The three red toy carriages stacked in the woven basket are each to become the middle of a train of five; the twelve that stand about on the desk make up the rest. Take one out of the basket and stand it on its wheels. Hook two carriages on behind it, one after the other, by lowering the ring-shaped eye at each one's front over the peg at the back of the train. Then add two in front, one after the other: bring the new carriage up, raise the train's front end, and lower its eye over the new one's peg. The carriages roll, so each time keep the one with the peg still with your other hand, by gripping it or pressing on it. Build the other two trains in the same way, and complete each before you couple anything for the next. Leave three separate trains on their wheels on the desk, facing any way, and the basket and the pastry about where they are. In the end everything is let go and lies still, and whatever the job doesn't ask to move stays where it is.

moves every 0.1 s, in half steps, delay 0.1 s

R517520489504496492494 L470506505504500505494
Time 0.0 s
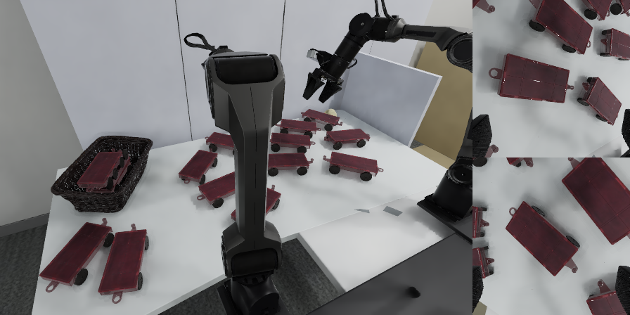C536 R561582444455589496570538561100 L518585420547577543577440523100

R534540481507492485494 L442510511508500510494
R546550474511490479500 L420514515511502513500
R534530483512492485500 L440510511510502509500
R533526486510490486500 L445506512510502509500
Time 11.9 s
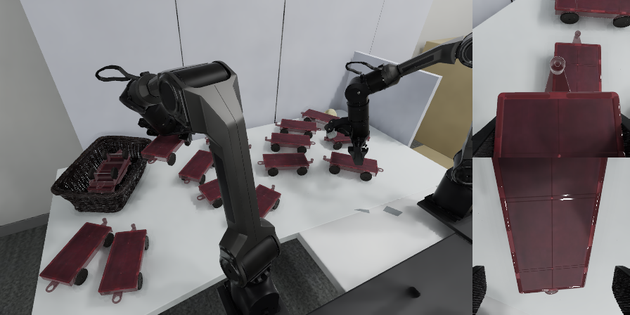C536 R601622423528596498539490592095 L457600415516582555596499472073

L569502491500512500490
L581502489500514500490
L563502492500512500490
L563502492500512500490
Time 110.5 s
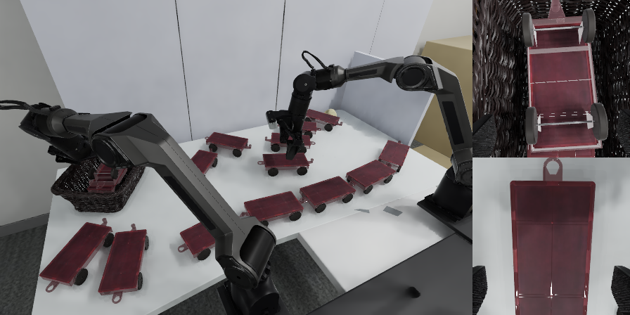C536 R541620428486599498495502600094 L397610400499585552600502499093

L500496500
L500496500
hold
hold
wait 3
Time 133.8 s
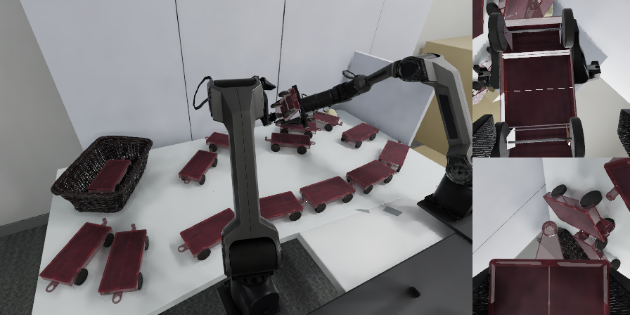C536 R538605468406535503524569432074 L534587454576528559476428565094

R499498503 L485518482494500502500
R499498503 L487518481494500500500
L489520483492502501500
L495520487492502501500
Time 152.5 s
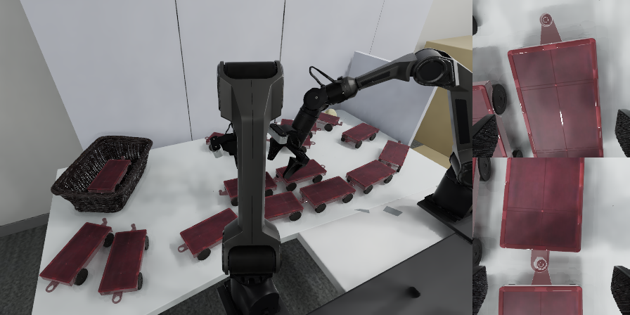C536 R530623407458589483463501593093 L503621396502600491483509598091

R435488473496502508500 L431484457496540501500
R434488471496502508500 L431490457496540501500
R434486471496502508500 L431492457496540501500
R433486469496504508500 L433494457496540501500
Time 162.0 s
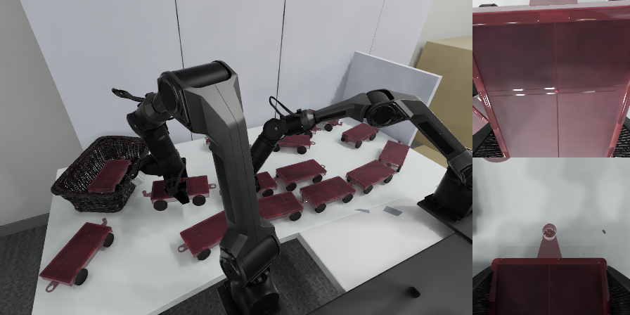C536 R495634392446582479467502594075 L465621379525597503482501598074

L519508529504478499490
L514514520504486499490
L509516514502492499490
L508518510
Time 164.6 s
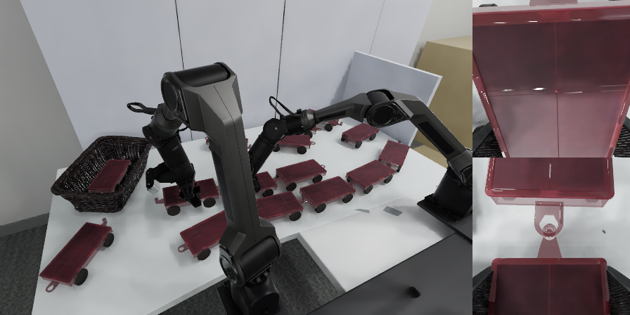C536 R495634392446582479467502594075 L470630384524597508471499596074

L501506497
L501504497
L501504497
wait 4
L499504498
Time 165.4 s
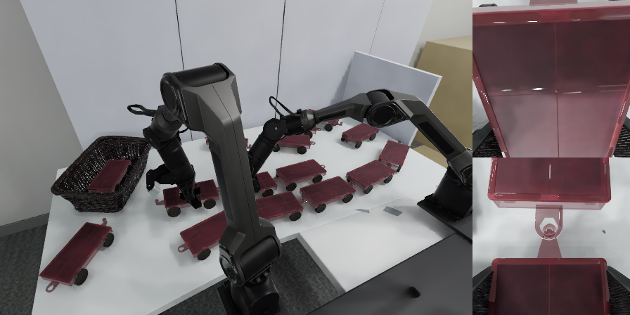C536 R495634392446582479467502594075 L470631384524597508470500596074

L499508498
L499510498
L499510498
L498510501
L498508501
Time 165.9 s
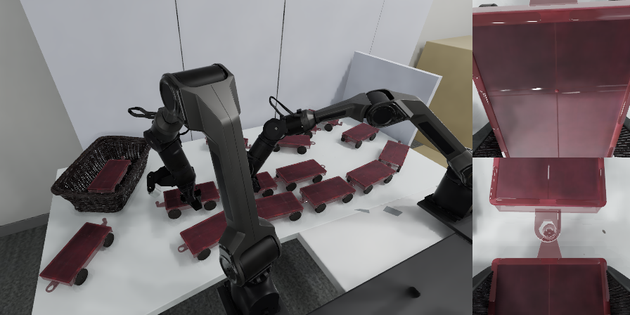C536 R495634392446582479467502594074 L470632383524597508470500595074

L498510501
L500510500
L500512500
L500514500
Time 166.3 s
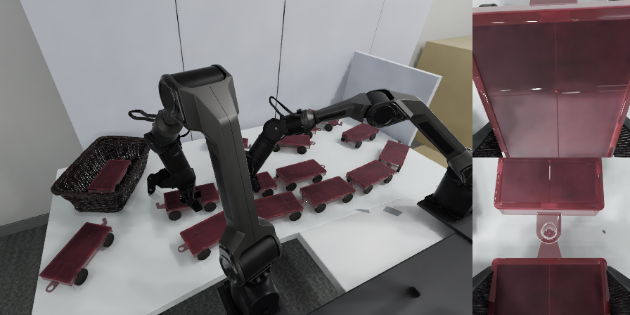C536 R495634392446582479467502594074 L470634383524597508470500595074

L500510500
L500506500
hold
hold
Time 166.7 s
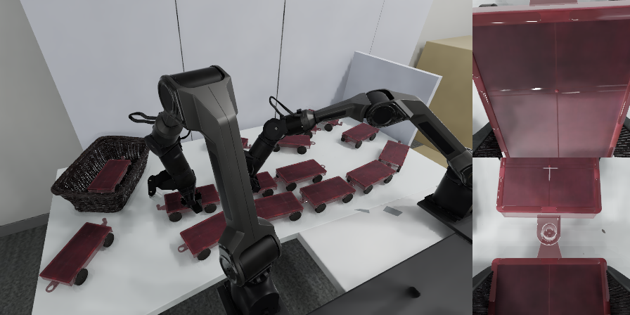C536 R495634392446582480467502594074 L470635384524597508469500595074

R500498500500500500514
R500496500500500500514
R500476500500500500509 L499500498500502500521
R502458499 L499496498500502500521
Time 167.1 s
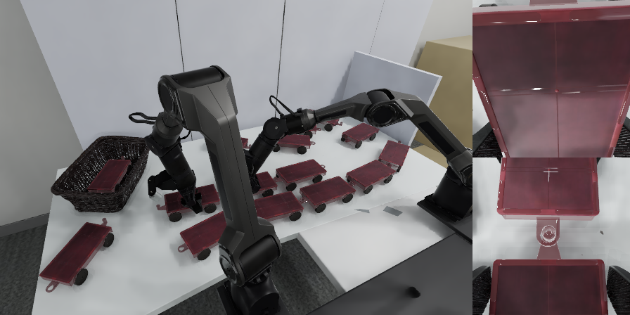C536 R495633392446582480467502595086 L470635384524597508470500595077

R507446502 L499474498500500500513
R510442505 L499454498
R521460522500504494500 L500434500500502500500
R531482538501506491500 L499422503501504502500
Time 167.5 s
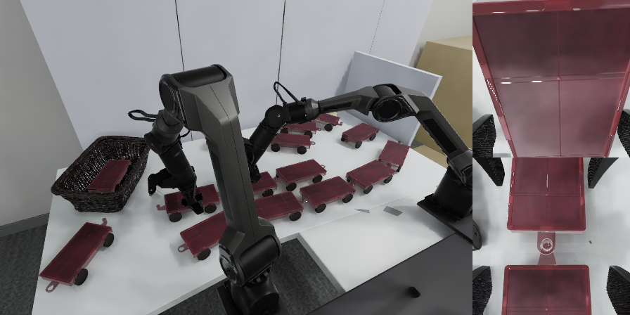C536 R495623393445581480468501595087 L470632383525596508470500595093

R539500554500508489508 L511430513505518502500
R543512559500510489508 L527440520510530505500
R547520557500508487500 L538454527513542506500
R548520555501508487500 L540464528515546507500
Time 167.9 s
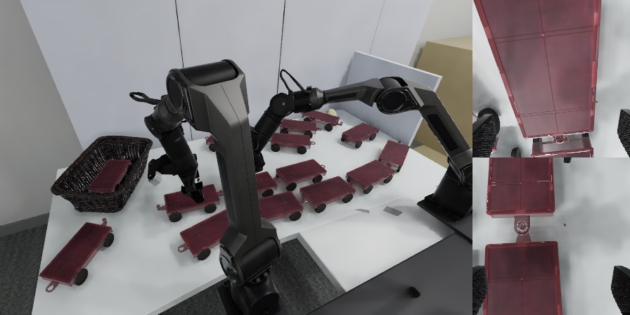C536 R499619402446582484473501596094 L473623385525597508480497598093

R547518553501508487500 L541474530517546506500
R549516552500508487500 L542480532517546506500
R548516550500508487500 L544486533517546506500
R549518552500508487500 L544488533519546506500
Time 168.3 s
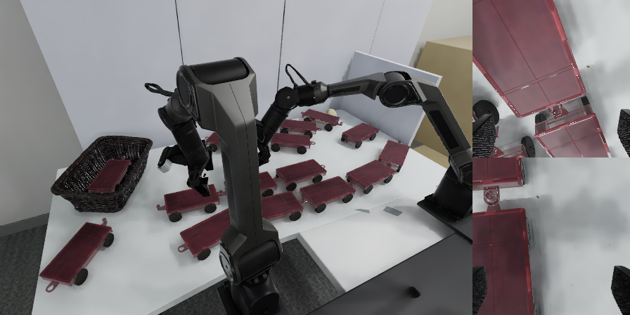C536 R506619412448585487479501598094 L480620389525596509507489599093

R550518550500508487500 L544490533519546506500
R550518550500508487500 L546490532519546506500
R552518549500508487500 L548490531519546506500
R552516549500508487500 L547490529519546506500
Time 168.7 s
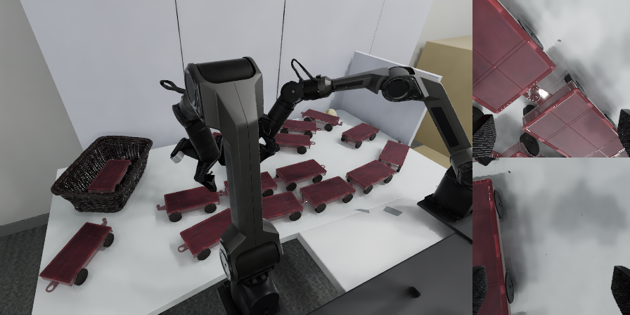C536 R512619421451587491484501599094 L488620394525596511533481592093

R552516549500508487500 L549492529519546506500
R552516549499508485500 L549492529519546506500
R553518546497510486500 L551492528519544506500
R555518546497510486500 L551492528519544506500
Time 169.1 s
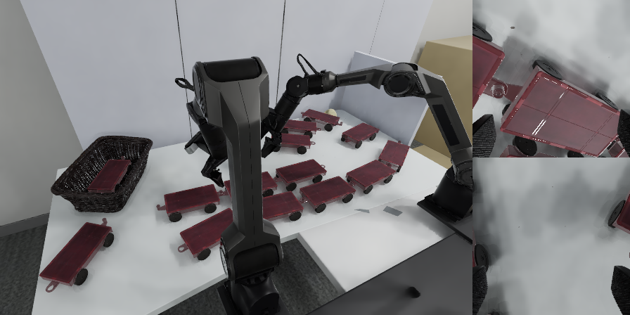C536 R519619431454589494490501600094 L496620398526596513556474578093

R553516546498510488500 L551492528519544506500
R555516546497510486500 L551492528519546506500
R555516544497510486500 L552494530519546506500
R556516543497510486500 L552494530519546506500
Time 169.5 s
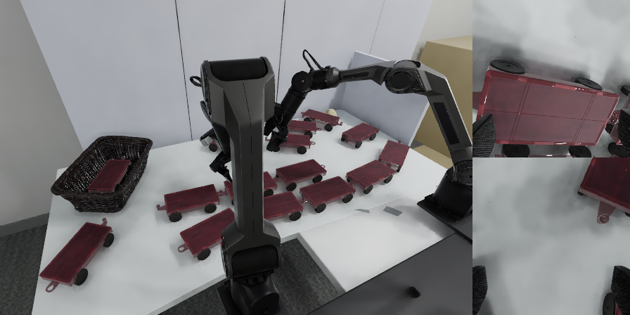C536 R527619440458591497497501600094 L505620402527595515575469559093

R555514544497510486500 L553492534521544505500
R555512544498510488500 L553490534521544505500
R555512544498510488500 L553490534523544504500
R553508546498510488500 L553490534522544502500
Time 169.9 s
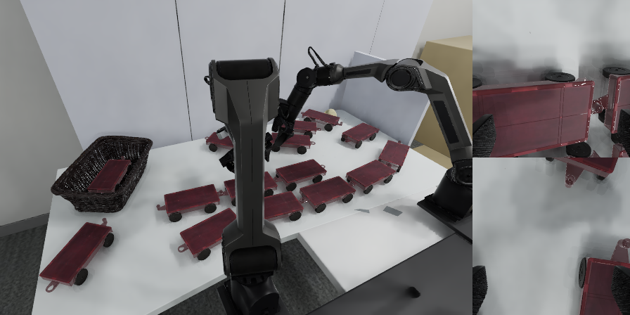C536 R535619448463593500503502600094 L513620405529594516588467534093

R553510544498510488500 L555490533522546502500
R552508543498510488500 L557490532521546505500
R547510536498510488500 L558490530523544504500
R544512533496510489500 L558490530523544504500
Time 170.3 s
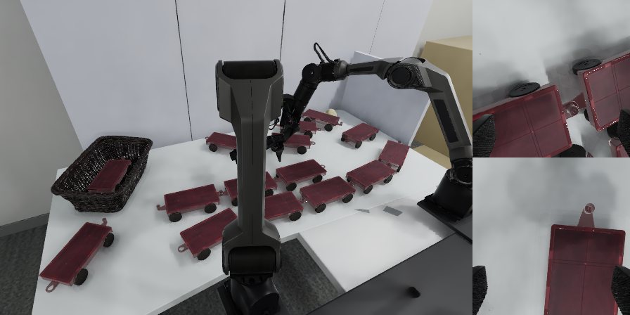C536 R543619456467594502510501600094 L522620409532593518594466507093

R538512527497508491500 L558490530523544504500
R534514524497506491500 L558488530523544504500
R530518517497506491500 L557488528523544504500
R526518514495504493500 L559488527522544502500
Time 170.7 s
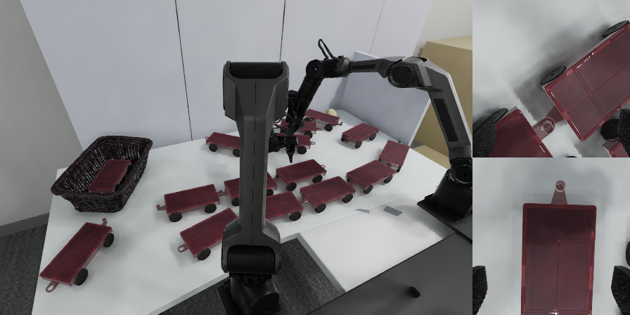C536 R548618462470595504515500599094 L532620412535592519593469479093

R517520505495502493500 L559488527524544502500
R511520500495500493500 L560488525524544502500
R507520495496500495500 L562488524525544504500
R506522493496500495500 L562488524525544504500
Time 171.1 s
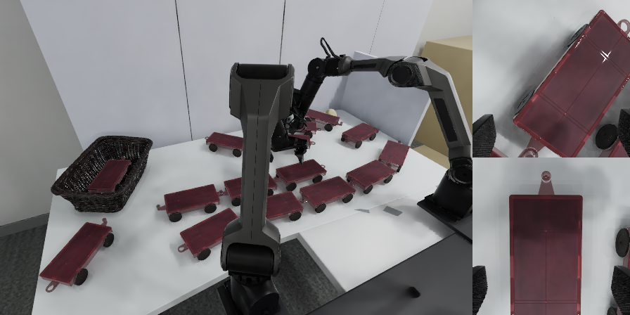C536 R550617464471596505517500599094 L541620414538590519584474453093

R506522493496500495500 L562488524524544502500
R506522493496500495500 L561488522524544502500
R504520494496500495500 L563488521524542502500
R504518494 L563488519526542501500
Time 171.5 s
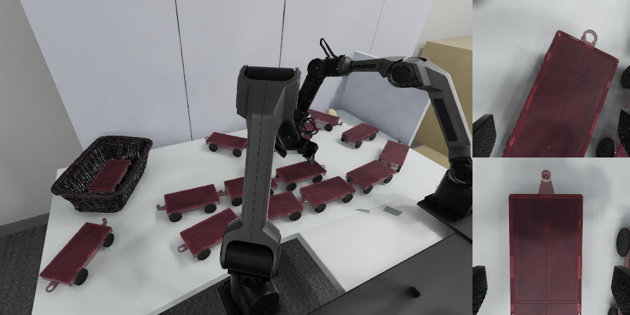C536 R551618464471596504517501598094 L551620417542589519570482430093

R502510495 L544488516519528499500
R500504496 L540488515517526500500
L538488516515524501500
L535490515515522499500
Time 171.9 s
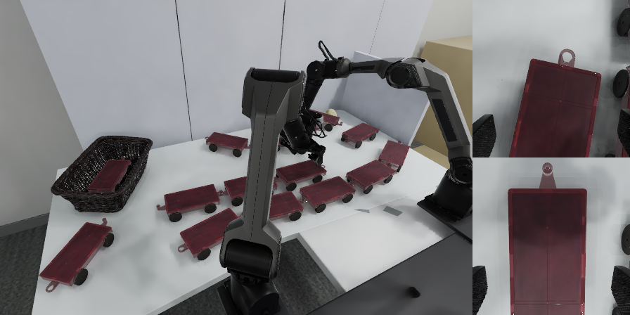C536 R551620464473596503518502598094 L558621418544587519555490417093

L532490512515520499500
L528490511512516498500
L526490514512514498500
L524490513510512498500
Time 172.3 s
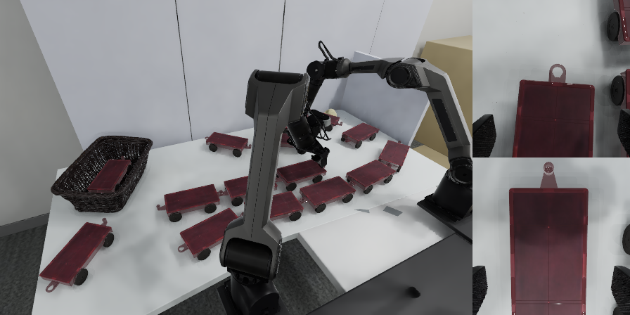C536 R551620463473596503517502598094 L562621419546587519546495411093

L523490511510512498500
L523488511510512498500
L523488511508510499500
L517488511508506497500
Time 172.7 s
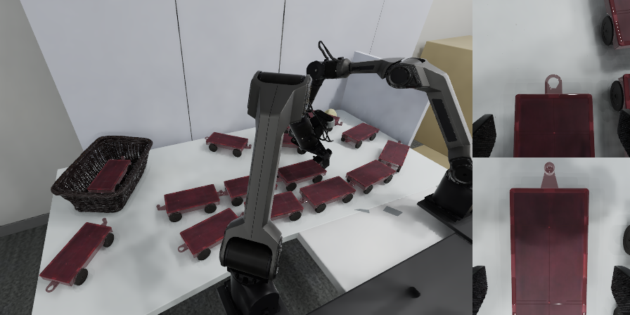C536 R551620463473596503517502598094 L565621419547586519539498408093

L510488509
L507488508
L505490507
L505490507
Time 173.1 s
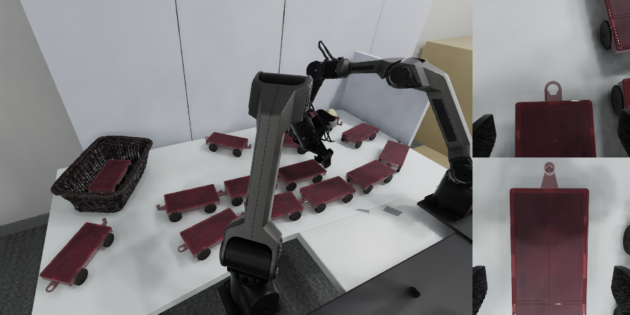C536 R551620463473596503517502598094 L566621419548586519537500407093

L505490507
L504490505
L504492505
L501494504
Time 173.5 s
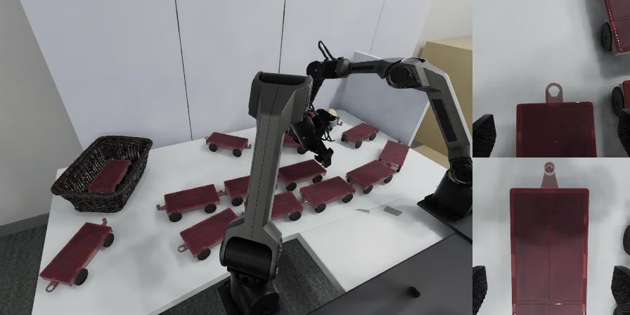C536 R551620463473596503517502598094 L566621420549585519537500407093

L501494504
L501496502
hold
hold
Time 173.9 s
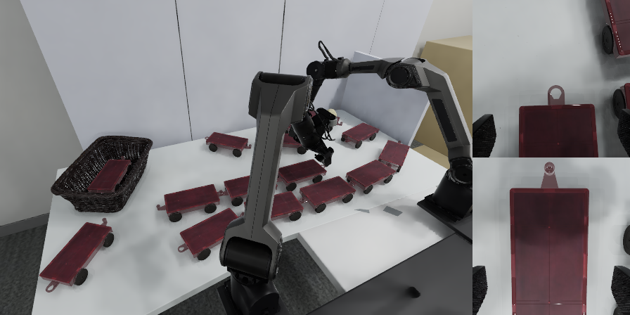C536 R551620463473596503517502598094 L567620420549585520537500407093

hold
R500518500 L502520499
R500538500 L504542499
R500550500 L502560499
R500554500 L500572494
R498552501 L499572492
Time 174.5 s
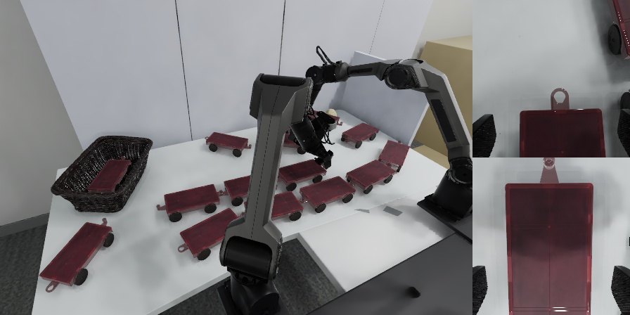C536 R551625463474596503518502598094 L567625421550584521537502407093

R499550503 L497566492
R496548501 L497546492
R496546501 L497528492
R496530501 L497516491
